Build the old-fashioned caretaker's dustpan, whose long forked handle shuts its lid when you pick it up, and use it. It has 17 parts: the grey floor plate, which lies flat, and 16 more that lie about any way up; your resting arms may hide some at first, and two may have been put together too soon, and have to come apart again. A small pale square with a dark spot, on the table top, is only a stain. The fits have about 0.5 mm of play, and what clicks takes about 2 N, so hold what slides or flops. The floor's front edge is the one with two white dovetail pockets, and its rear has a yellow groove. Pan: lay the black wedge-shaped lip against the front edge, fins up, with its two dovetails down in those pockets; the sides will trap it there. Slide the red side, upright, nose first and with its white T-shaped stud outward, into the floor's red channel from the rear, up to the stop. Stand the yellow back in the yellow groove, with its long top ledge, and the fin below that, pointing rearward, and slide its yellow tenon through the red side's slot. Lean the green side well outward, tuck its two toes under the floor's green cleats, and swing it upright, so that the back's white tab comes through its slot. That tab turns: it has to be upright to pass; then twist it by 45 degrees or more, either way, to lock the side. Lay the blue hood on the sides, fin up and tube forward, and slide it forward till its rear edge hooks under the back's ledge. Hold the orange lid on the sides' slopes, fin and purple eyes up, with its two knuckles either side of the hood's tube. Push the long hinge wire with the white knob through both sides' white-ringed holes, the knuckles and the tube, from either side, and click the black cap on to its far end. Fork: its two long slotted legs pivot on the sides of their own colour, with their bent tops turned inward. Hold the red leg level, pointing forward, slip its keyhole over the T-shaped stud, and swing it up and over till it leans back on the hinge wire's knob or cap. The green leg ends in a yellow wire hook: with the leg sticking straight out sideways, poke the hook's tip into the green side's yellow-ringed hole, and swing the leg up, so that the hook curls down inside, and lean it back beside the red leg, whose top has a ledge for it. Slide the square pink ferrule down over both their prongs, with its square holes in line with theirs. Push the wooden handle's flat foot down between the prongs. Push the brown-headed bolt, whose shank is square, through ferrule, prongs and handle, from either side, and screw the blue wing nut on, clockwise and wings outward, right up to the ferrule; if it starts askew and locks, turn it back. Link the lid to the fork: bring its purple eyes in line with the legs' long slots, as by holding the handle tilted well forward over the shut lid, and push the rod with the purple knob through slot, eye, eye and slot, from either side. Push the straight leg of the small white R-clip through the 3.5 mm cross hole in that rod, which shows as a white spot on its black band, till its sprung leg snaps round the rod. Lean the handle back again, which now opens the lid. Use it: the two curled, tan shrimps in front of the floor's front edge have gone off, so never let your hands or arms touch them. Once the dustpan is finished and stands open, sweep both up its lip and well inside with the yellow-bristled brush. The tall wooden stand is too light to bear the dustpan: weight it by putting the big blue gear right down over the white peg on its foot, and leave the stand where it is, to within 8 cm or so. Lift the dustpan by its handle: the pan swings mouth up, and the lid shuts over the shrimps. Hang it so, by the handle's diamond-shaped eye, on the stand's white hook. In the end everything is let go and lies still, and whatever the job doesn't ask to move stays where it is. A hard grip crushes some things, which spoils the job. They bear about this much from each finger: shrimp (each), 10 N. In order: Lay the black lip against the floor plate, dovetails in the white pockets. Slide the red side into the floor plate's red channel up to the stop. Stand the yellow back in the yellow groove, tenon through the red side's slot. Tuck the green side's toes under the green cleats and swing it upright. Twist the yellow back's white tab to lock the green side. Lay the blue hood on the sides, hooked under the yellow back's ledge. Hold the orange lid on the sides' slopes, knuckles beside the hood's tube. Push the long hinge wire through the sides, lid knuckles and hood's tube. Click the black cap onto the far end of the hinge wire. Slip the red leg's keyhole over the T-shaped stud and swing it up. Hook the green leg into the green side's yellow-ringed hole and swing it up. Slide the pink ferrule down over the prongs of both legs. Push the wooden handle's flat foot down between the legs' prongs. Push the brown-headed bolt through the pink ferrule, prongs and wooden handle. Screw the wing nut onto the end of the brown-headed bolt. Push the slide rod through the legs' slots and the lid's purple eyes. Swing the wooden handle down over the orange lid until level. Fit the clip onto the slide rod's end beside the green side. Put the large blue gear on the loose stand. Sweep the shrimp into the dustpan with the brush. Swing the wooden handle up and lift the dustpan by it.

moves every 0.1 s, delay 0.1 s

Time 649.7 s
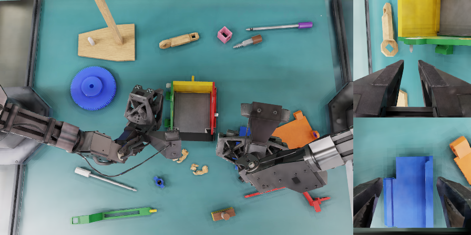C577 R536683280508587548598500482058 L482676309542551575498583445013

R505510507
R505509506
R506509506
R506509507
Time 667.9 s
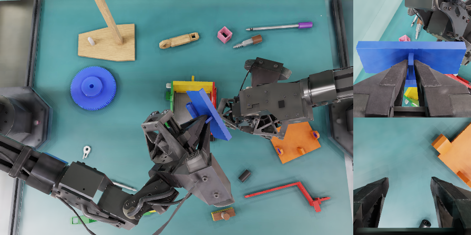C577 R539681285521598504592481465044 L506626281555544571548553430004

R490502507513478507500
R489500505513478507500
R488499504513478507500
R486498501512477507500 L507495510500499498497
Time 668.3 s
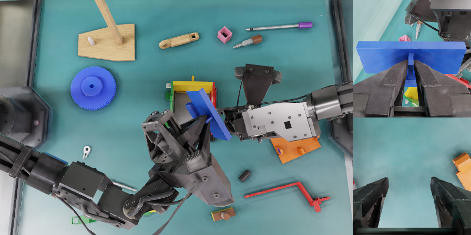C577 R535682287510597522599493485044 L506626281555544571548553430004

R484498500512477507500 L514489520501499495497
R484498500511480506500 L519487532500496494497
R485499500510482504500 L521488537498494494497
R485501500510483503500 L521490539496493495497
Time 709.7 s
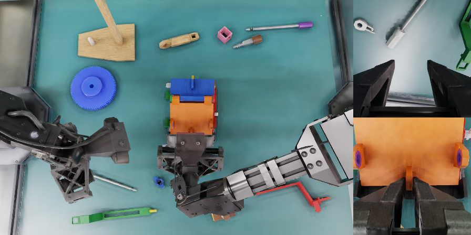C577 R502689283504564576600499496006 L439663261494598483531486406032

L492510500505523496500
L492512500505523497500
L492513501505522497500
L492518502505522497500
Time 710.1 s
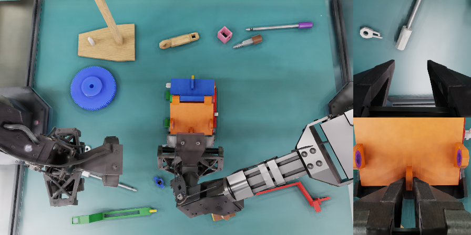C577 R502689283504564576600499496006 L436667260493599490504490401032

L492520502505521497500
L495516502504515498500
L496515502503511499500
L497514503503508499500
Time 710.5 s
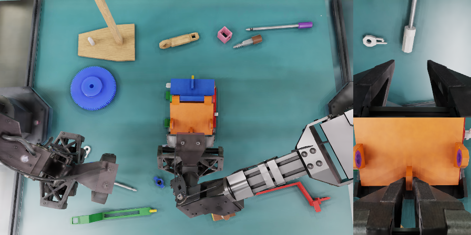C577 R502689283504564576600499496006 L433673261494600496482495402032

L497513503502507499500
L497512502502506499500
L498511502502506500500
L498511502502506500500
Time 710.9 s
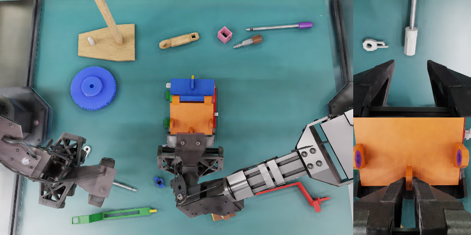C577 R502689283504564576600499496006 L432676261495600497476496403032

L499511502502506499500
L499509501502505499500
L499506501501504500500
L499504501501503500500
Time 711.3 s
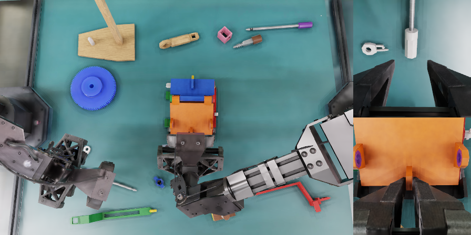C577 R502689283504564576600499496006 L432678261495600498472497404032

L500503501
L501503501
L500503501
L500503501
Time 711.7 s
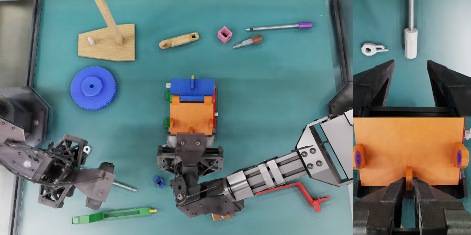C577 R502689283504564576600499496006 L431679261495600499471497404032

L501502501
hold
hold
hold
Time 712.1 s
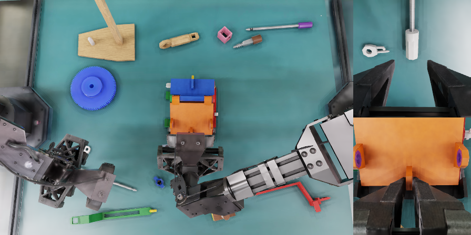C577 R502689283504564576600499496006 L432679261495600499469498405032

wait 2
L500508499
L499515499
L499513500
L499513500
L500513500
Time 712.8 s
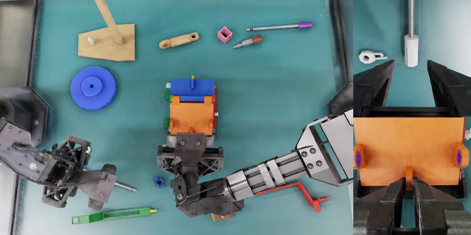C577 R502689283504564576600499496006 L432684261496600499469498405032

L499511500
L499509500
L498509500
L498508500
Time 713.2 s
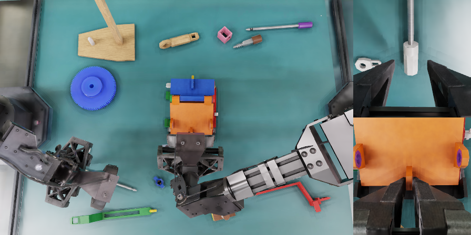C577 R502689283504564576600499496006 L432687261496600499469498405032

L499508501
L499508501
L499507501
L499504501
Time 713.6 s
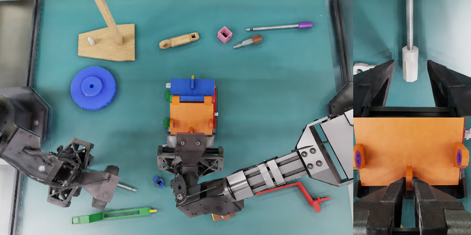C577 R502689283504564576600499496006 L431690261496600499469498405032

L499502501
hold
hold
L499500501500499501468
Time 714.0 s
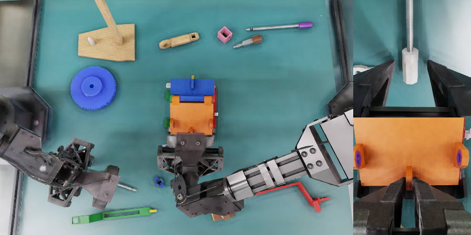C577 R502689283504564576600499496006 L431690261496600499469498405032

L499500501500499501468
L499501500500500500482
L500500500500500500488
L499500500500500500488
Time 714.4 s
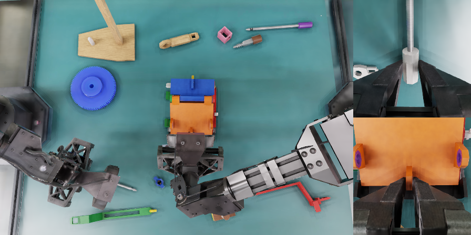C577 R502689283504564576600499496006 L431690261495600499469498405013

L499500500500500500488
L500492500
L500483500
L502475499
L505471497
L507479496
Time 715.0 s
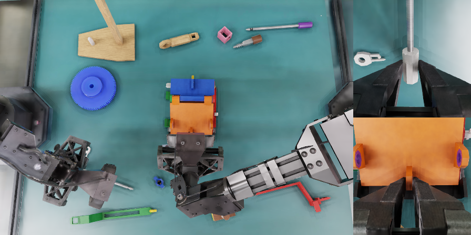C577 R502689283504564576600499496006 L430686262493600501469498405013

L507487496
L507493496
L507494497
L507494496499500497490
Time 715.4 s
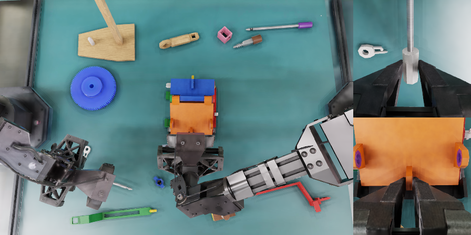C577 R502689283504564576600499496006 L430683262493600501469498405013

L506495496
L505496497
L503498498
L502499499
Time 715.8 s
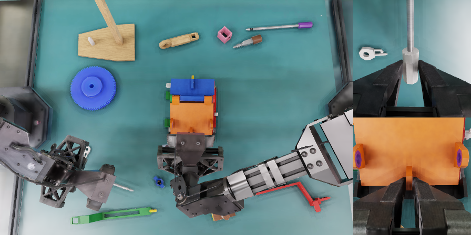C577 R502689283504564576600499496006 L431682261495600500469498405013

hold
hold
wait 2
L504494512499498500490
L506489524499495499490
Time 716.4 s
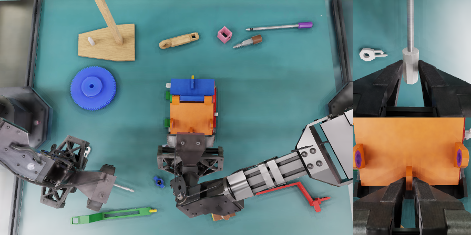C577 R502689283504564576600499496006 L432681261496600499469498405013

L510487536499492499490
L510489540499492500490
L508491542499492500490
L504495528500494500490
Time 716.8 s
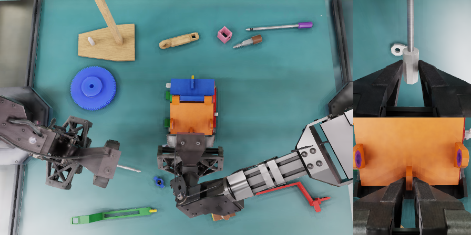C577 R502689283504564576600499496006 L436676272498600497476497403013

L505497528500494500490
L507498532500495500490
L511497540500492500490
L509498529500494500490
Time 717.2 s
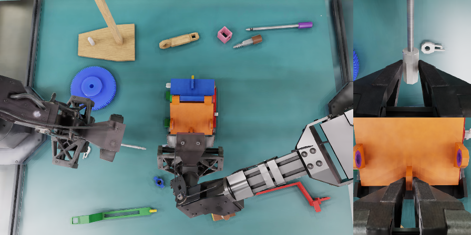C577 R502689283504564576600499496006 L438675283500600497484497401013

L509500528500495500490
L509502530500496500490
L510503533500494500490
L509503529501495500490
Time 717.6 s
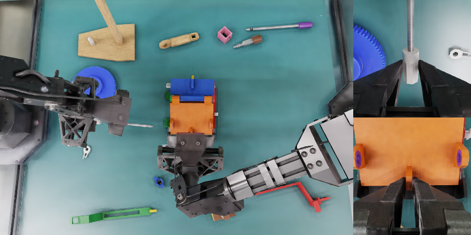C577 R502689283504564576600499496006 L442674295502600497492497400013

L507503523501497501490
L505504519500498501490
L504504516
L503504513500498501490
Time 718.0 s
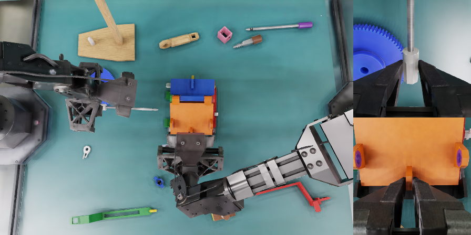C577 R502689283504564576600499496006 L444674302502600498495498400013

L503503511
L502503510
L502503510500499500490
L502503510
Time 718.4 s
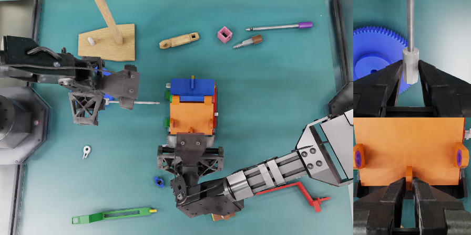C577 R502689283504564576600499496006 L445675305502600498496498400013

L502503509500499501490
L501503505
L500503503
L499502501
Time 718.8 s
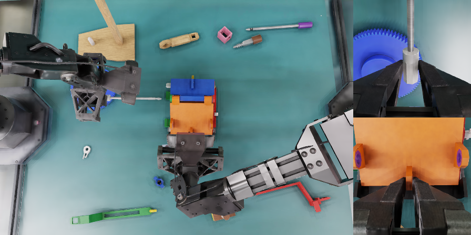C577 R502689283504564576600499496006 L446675307502600498497498400013

L499502501
L499502501
L499502501
L499501502
L500501501
hold
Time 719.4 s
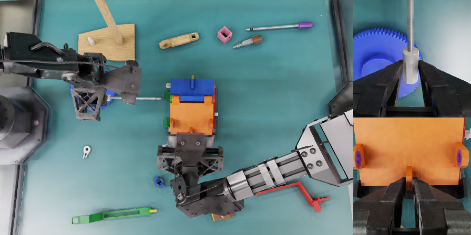C577 R502689283504564576600499496006 L446675307501600498497498400013

hold
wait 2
L503501500
L506502500
L507502500
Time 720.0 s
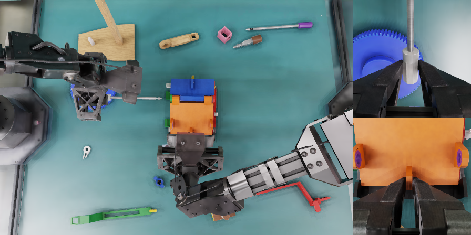C577 R502689283504564576600499496006 L446676307501600498497498400013

L507502499
L508502499500499501490
L509501499
L506500498
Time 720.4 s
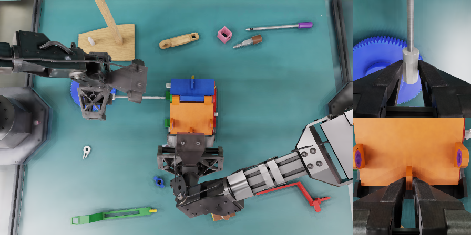C577 R502689283504564576600499496006 L449677308500600498498498400013

L503500497
L501500497
L500500497
L500499498
L500499498
L501499498
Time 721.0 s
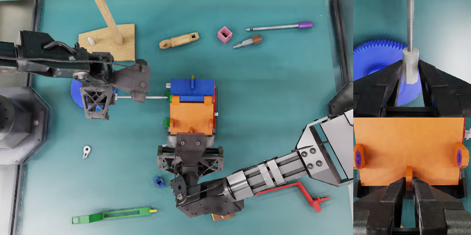C577 R502689283504564576600499496006 L450677307500600498498498400013

hold
hold
hold
hold
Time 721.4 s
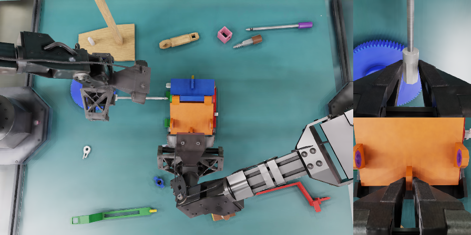C577 R502689283504564576600499496006 L450677307500600498498498400013

L502500500
L505500500
L506500499
L507500499
L504501499
hold
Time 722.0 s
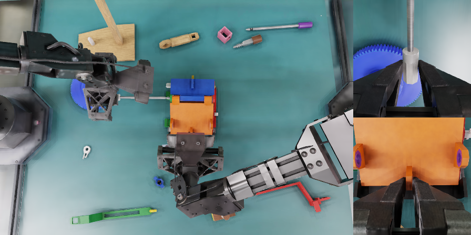C577 R502689283504564576600499496006 L452676307501600498498498400013

hold
hold
L502501500501500500490
L503501501502501500490
L504501501503501500490
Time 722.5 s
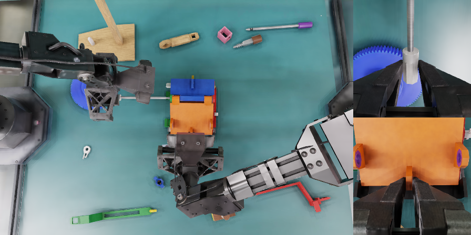C577 R502689283504564576600499496006 L452676307500600499498499400013

L504501501503500500490
L503501500
hold
hold
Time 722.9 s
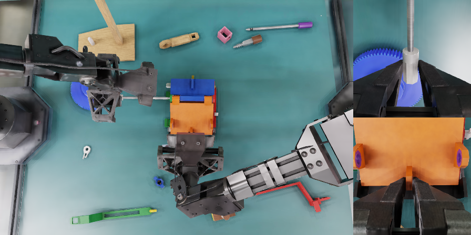C577 R502689283504564576600499496006 L454676307500600502498502400013

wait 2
R500500500499500500517
R500500500499500500517
R500499500500500500513
R498498502
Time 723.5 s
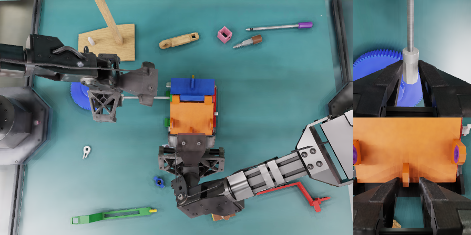C577 R503689282505565576600498495020 L454676307501600502498502400013

R498497502
R498497502
R499497502
R499493495
R498488488
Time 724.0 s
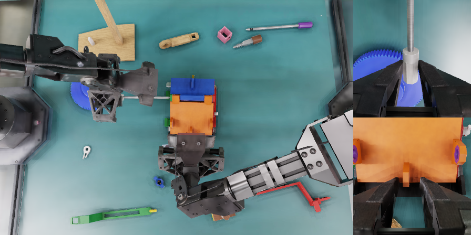C577 R503689282504565576600498496022 L454676307501600502498502400013

R497483481
R496480474
R497485477
R498490481
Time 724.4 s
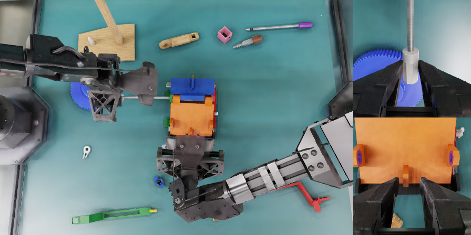C577 R503685280507564577600498493022 L454676307501600502498502400013

R497493487
R497493489
R496494489
R496494489
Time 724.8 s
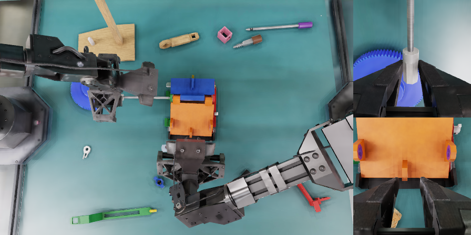C577 R503685279507564577600497494022 L454676307501600502498502400013

R498495492
R498496494
R499496497
R499497499
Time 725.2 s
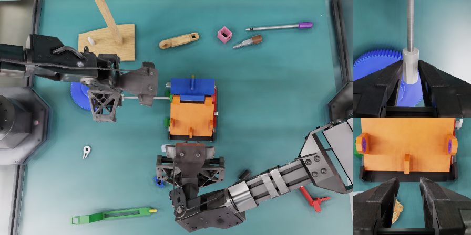C577 R502684277505564576600498495022 L454676307501600502498502400013

R499497500
R499497500
R499497500
R500498500
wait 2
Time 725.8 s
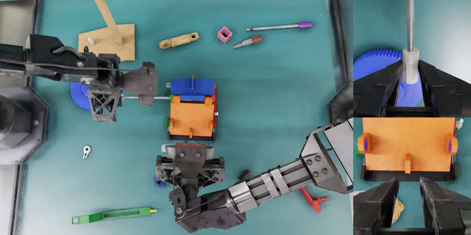C577 R502683276505565576600499495022 L454676307501600502498502400013

hold
hold
R496488499498496499522
R492476499495493498522
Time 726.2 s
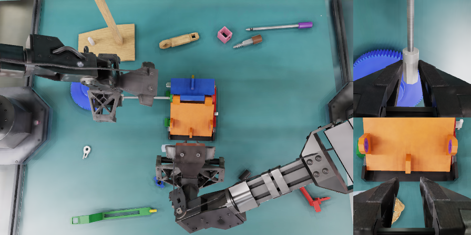C577 R502683276504565576600498496027 L454676307501600502498502400013

R489470504492488498512
R488471510490485498500
R491478520490484497500
R494483526490484497500
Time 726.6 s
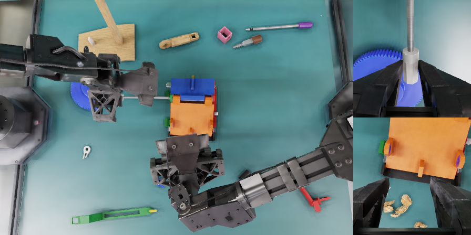C577 R498672276493572569599496514043 L454676307501600502498502400013

R496487527491483498500
R497489525492482499500
R499492524493481500500
R501493523493481500500
